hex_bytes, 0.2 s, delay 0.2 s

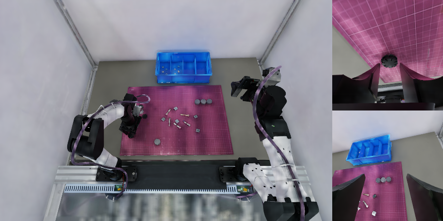R 299 635 464, -6 17 98, 96 28 1, 84. L -237 931 373, 1 100 3, 96 0 -29, 38. Camera 957, -4 88 48, 100 4 0

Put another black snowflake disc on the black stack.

80080080080080080000090A8447817FF7F28008D8
